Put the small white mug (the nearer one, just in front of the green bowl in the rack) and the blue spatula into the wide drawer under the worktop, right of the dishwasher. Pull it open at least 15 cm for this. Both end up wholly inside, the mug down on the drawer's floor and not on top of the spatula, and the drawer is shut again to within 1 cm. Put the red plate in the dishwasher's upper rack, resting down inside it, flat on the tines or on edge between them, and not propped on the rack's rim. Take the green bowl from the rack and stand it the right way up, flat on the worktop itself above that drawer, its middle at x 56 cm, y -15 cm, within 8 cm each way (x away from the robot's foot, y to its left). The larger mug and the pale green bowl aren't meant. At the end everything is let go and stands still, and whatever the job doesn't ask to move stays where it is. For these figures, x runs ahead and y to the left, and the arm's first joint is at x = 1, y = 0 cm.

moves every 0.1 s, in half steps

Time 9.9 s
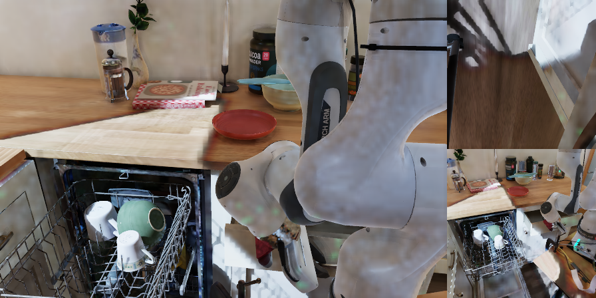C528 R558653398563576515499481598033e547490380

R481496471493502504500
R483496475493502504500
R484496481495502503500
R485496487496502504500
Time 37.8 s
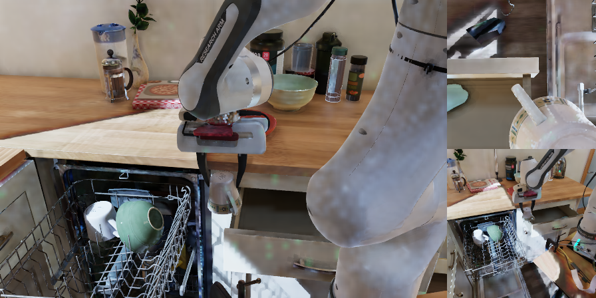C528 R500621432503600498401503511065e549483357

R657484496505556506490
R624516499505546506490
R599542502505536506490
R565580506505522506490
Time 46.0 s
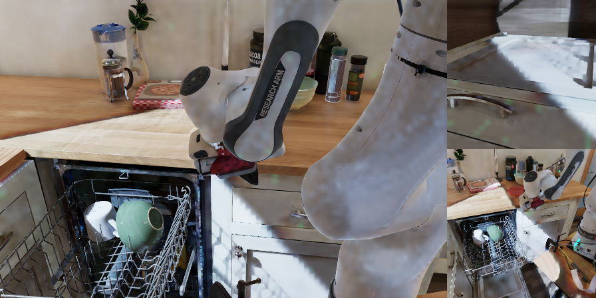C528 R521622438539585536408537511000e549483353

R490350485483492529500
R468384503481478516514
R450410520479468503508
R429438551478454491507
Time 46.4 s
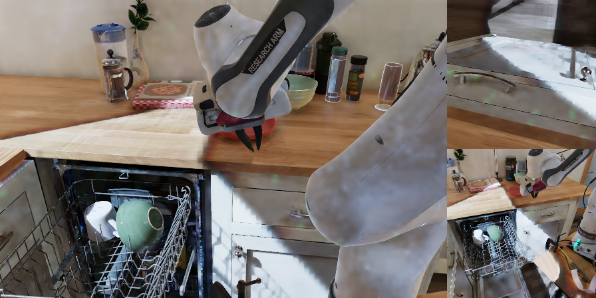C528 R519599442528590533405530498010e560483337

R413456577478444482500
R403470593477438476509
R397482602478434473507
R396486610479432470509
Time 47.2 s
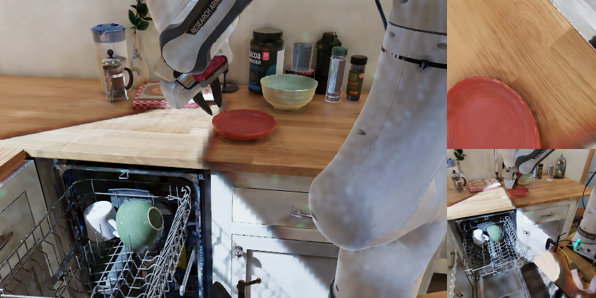C528 R495587470528588538436546439030e546484360

R453494545492472484500
R476502514496486491500
R487502497497492495500
R491498491498494496500
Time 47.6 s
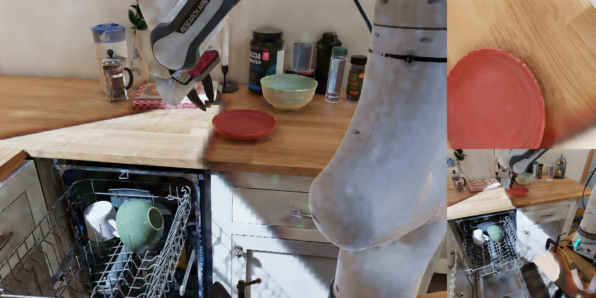C528 R490587477529588538446548431031e542486367

R493496490
R494496492
R497496495
hold
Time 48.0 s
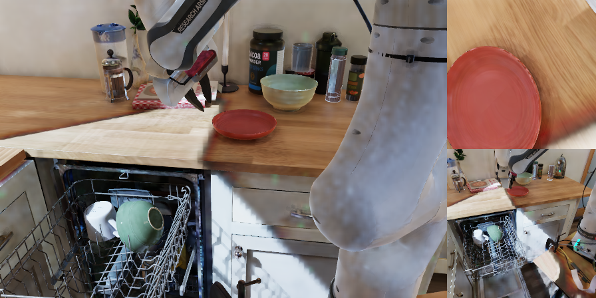C528 R488587476529588538448548430031e542486367

hold
hold
hold
hold
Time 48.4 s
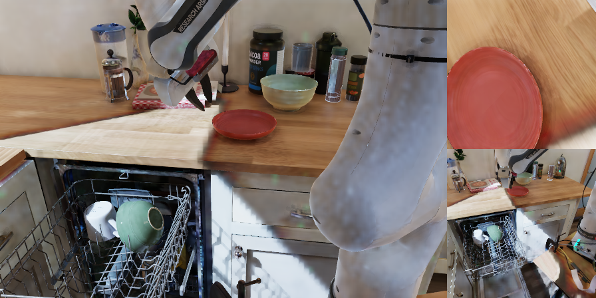C528 R489587476530588538448548430031e542486367

hold
hold
hold
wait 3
R522536509
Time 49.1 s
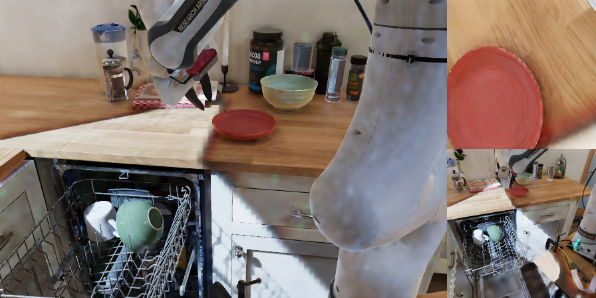C528 R489586476530587538448548430031e542486367

R542572522
R559600533
R563620542
R553614543
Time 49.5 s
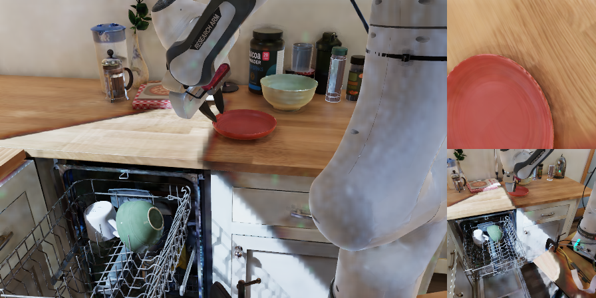C528 R498597480530587538449549429031e542487370

R540602540
R522582536502504504500
R511568532503504505500
R501546524503504505500
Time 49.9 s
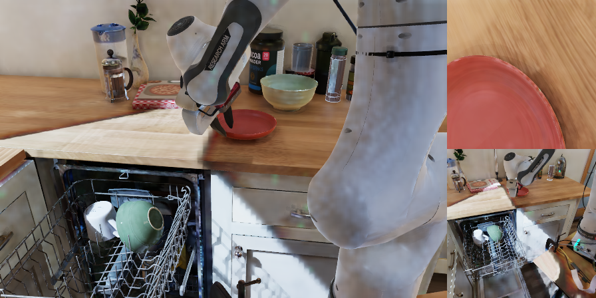C528 R503609483530588537449548428031e540490376

R496528520503504505500
R495516516504504504500
R493510517504504504500
R495510516504504504500
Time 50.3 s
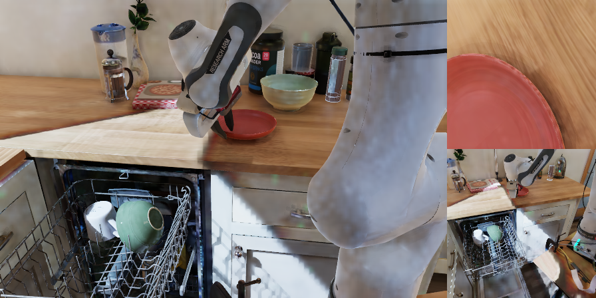C528 R503610483530588537449548428031e539490377

R495510516504504503500
R495512513
R495512512
R495510507501502502470
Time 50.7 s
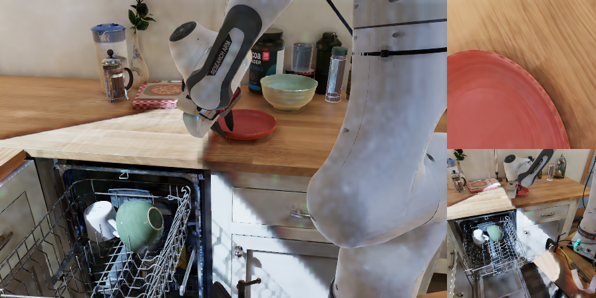C528 R503611485529588538447548430023e539491378

R496504504500500500470
R498500501500500500485
hold
R501496497
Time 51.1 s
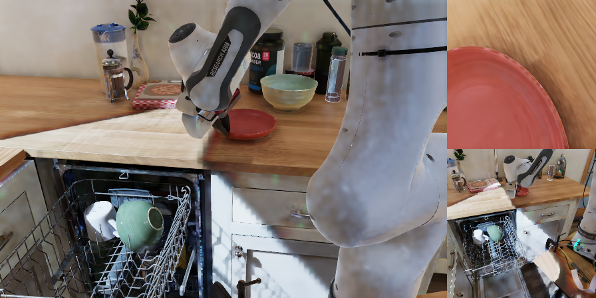C528 R502612486529588538447548430005e539491379

R501498497
R501498497
R501498497
R501498497
R501498497
R501498497
R501498497
R501498497
R501498497
R503498496
R503498496
R503498496
R503498496
R503498496
R503498496
R501498497
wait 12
R500468500
R500436500
R498390496
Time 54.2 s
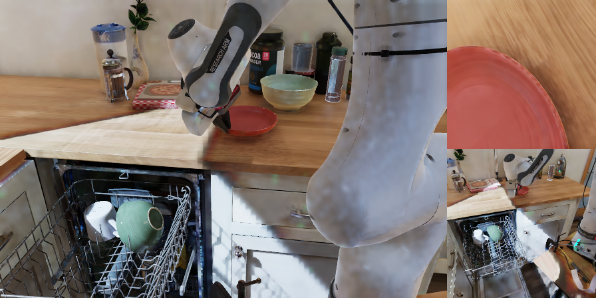C528 R503607485530587539447549431005e540490376

R496356493
R486350476496490500496
R474360461496482500496
R448408421492464497496
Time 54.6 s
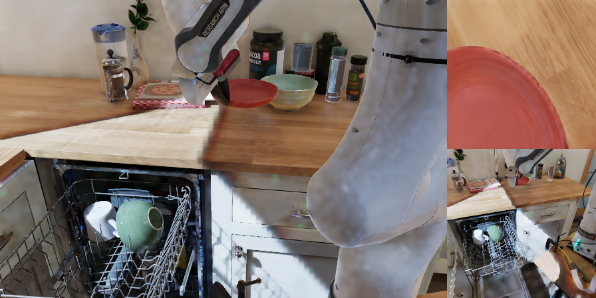C528 R501585482530586541451551429005e545485365

R424452386490448494496
R410492359487440491496
R407512348487438491496
R407522352488440493496
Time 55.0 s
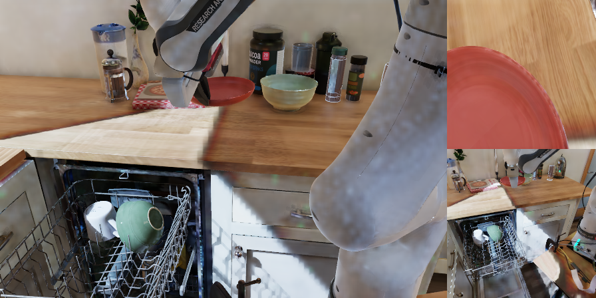C528 R488582463523586545476550417005e550483353

R406526359490444494496
R398538361491448495496
R389548361491452495496
R377564355489456496496
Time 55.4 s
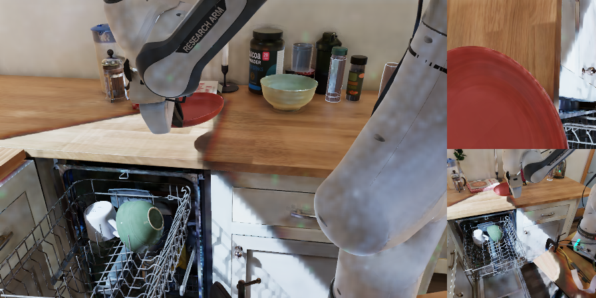C528 R473587441516586548501548413005e551482347

R370574355490458498496
R366582359490464498496
R363592367491470500496
R362598374493474499496
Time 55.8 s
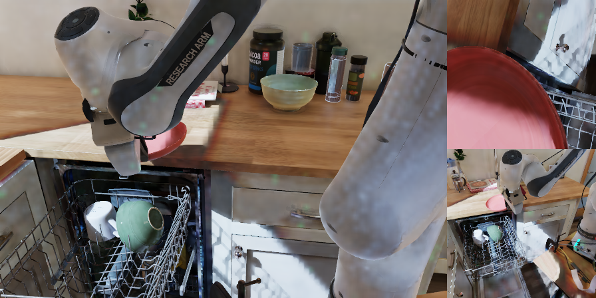C528 R457598417509587548519546413005e547483347

R359600382493476499496
R360600393493478499496
R362602401493480499496
R376614421493484499496
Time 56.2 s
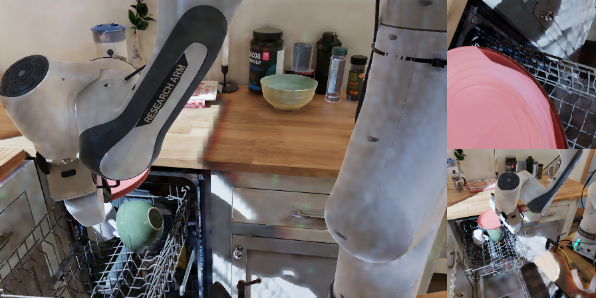C528 R441611399504587548530545416005e534486354

R392626435492486497496
R415642459492492497496
R432656476493494499496
R446666491
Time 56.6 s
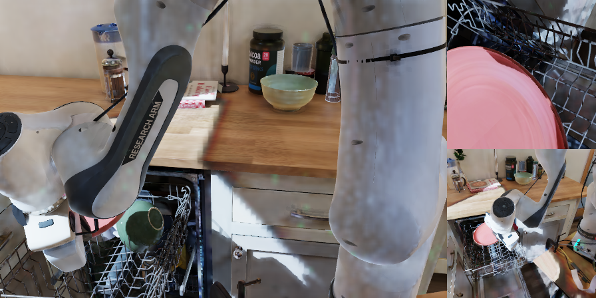C528 R432629391503588548536544418005e519494363

R458674501
R464658504
R466642503
R468610503
